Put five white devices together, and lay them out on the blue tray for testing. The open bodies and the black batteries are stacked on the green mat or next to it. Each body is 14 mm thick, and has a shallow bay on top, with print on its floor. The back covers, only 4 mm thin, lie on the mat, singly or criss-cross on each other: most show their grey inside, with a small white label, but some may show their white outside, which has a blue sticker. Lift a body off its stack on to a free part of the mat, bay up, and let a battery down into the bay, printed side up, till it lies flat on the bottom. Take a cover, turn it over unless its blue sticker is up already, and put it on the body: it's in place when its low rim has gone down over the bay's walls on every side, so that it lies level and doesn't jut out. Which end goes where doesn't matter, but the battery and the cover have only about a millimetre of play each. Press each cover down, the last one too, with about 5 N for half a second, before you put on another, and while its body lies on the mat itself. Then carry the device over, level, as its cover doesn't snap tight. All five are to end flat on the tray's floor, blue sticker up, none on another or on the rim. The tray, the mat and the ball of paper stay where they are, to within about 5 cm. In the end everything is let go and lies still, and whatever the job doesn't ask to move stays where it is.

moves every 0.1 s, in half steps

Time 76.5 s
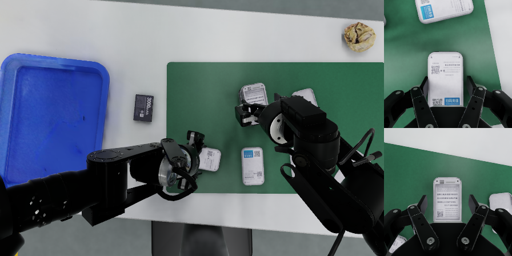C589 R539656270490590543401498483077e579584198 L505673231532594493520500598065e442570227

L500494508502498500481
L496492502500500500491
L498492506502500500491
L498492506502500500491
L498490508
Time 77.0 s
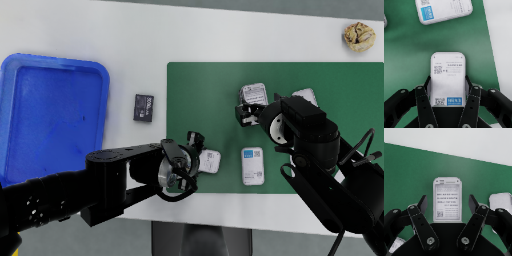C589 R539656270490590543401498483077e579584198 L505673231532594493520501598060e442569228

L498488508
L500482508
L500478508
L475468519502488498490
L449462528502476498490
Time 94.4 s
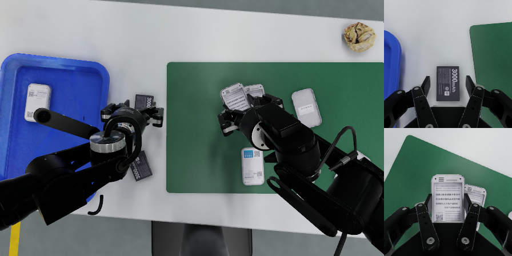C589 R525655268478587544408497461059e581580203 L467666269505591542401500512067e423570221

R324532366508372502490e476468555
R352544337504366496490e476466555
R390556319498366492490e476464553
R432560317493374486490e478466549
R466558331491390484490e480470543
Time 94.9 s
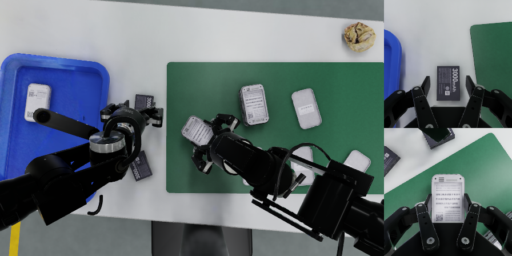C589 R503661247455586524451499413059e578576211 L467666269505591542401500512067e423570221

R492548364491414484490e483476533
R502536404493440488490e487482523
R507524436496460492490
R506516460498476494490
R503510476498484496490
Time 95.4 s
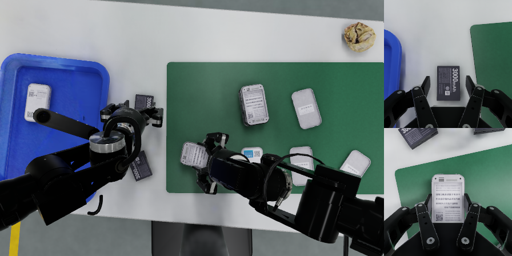C589 R502666234455589509478498403059e576573215 L467666269505591542401500512067e423570221

R501506484498490498490
R500504490500494500490
R500502494
hold
hold
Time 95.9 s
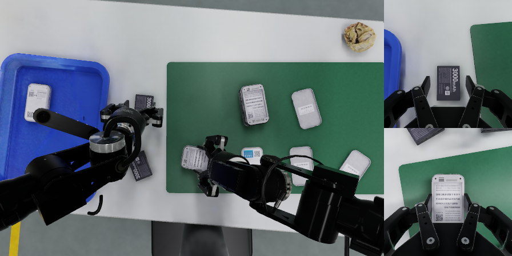C589 R503666232455589506482498402059e576573215 L467666269505591541401500511067e423570221

hold
hold
hold
hold
hold
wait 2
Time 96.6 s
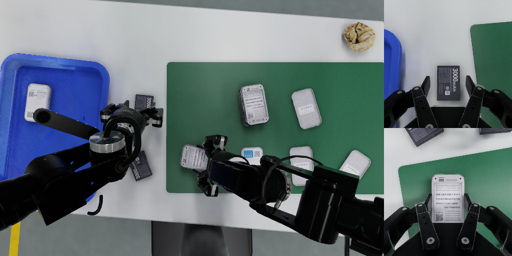C589 R502666232455589507481498402059e576573215 L467666269505591541401500512067e423570221

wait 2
R502514498 L502508502
R500526498 L502516500
R500536500 L502526500
R498544498e466500510 L502530498
R498536498e469494513 L502528496e520504507
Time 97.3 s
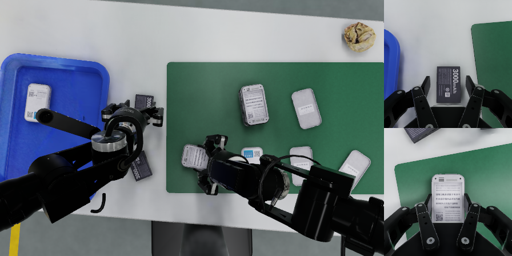C589 R503669232455589507480498402059e575574214 L467668269505591542401500511067e424571221

R498530498 L502524496e518500509
R498522506 L502520496
R498514506 L502512502
R498510506 L502508502
R498504506 L502504502
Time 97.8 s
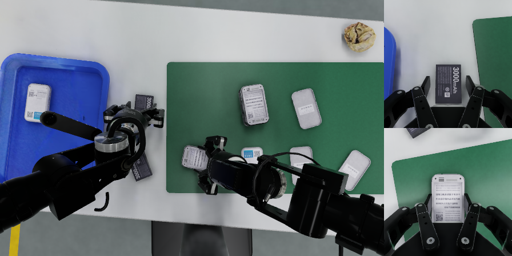C589 R503673231455589507480497402059e572574215 L467671269505591541401500511067e426571221

R496502504
R496500504
R496500504
R498500504
hold
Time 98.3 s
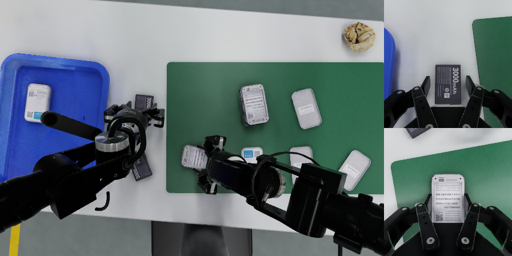C589 R502673232455589507481498402059e571573216 L467671269505591542401500511067e426571222

R500500502500498498516 L500500500500500500474
R500500502500500498516 L500500500500500500474
R500500500500500498512 L500500500500500500482
L500500500500500500493
L500500500500500500493
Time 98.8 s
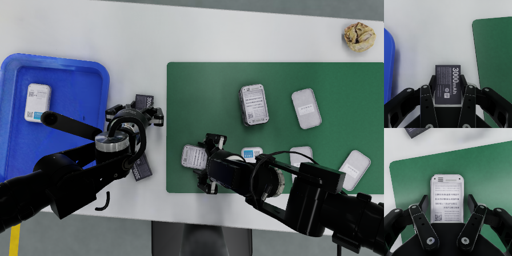C589 R502673232456589507481498402073e571573216 L467671269505591542401500512047e426571222

L500500500500500500493
L500500500500500500504
R500496500 L500498498
R498492500 L500494498500500500490
R498484500 L498484498
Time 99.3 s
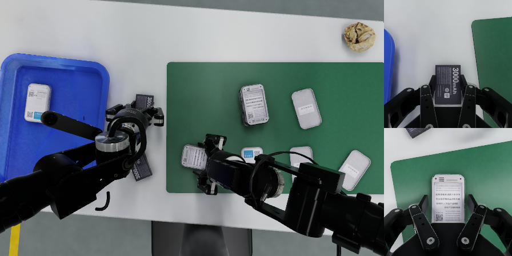C589 R502673232456590507481498402073e571573216 L468671269505591542401500512047e426571222

R500478502 L498472498500500502504
R502474502e513480517 L496462500e487464523
R502470502e515478517 L496454502e485456527
R502474502 L496458502
R504478502 L494468500
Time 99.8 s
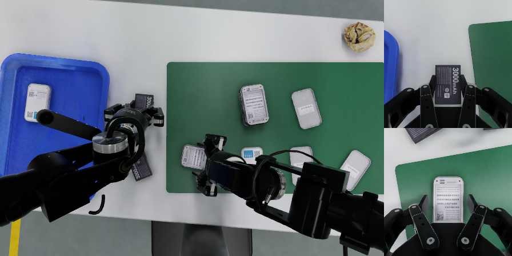C589 R502670232456589507481498402073e572571218 L468667269505591542401500512047e425568224

R504482502 L494478500
R504484502 L494486500e503470522
R504486502 L494492500e509472524
R504488502 L494494500
R504488502 L496498500
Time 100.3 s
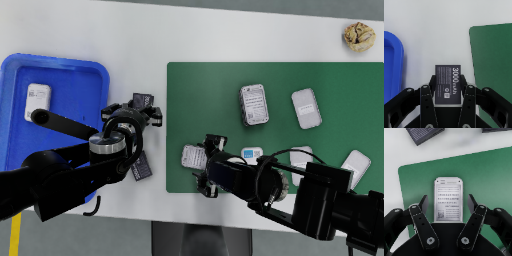C589 R502667232456589507481498402073e573570219 L467664269504591542401499511047e425563227

R504490502
R504490502 Le515482517
R502490504 Le515484515
R502490504 L504502500
R502490504
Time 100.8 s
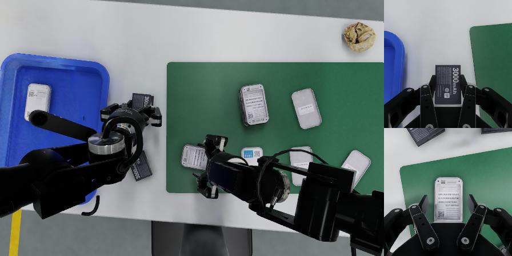C589 R502666232456590507481498402073e574569219 L467664269504591542401499512047e427561229

R502490504
R502490504
R502490504 Le506492506
R502490504 Le506492506
R502492504
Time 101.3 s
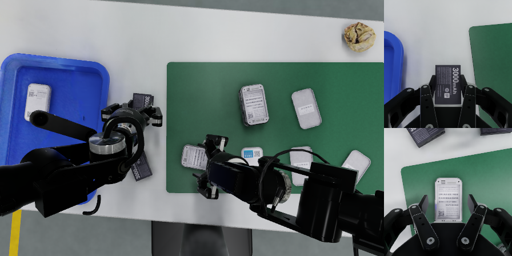C589 R502664232456590507481498402073e574569219 L467664269504591542401499512047e428560230

R502496502
R502498502
hold
hold
hold
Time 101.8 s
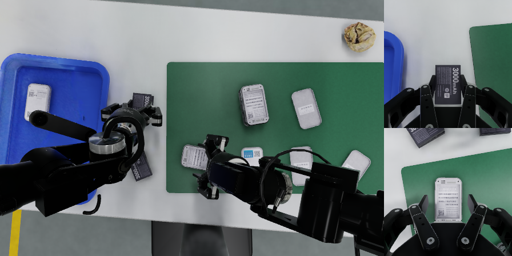C589 R502664232456590507481498402073e575568219 L467664269504591542401499512047e428559231

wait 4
R494498498498502502500e500502498
R480496491498506506500e501514488
R459490484497514514500e503530474
R437484475495526520500e504550452
R421474472493538526500e503568430
R413466478491552530500e502582406
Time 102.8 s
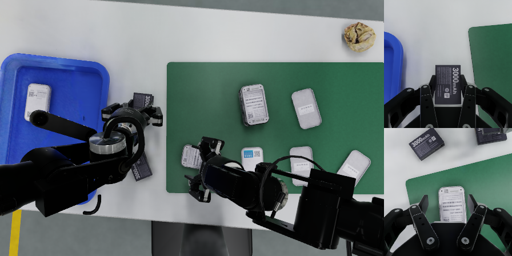C589 R497662231451587509474496403073e575572216 L468664269504591542401499512047e428559231

R424460491491566530500e501592382
R448460508489580529500e498594360
R489468527489594523500e495590340
R540484540487606515500e490582324
R598504546482614503500e485570312
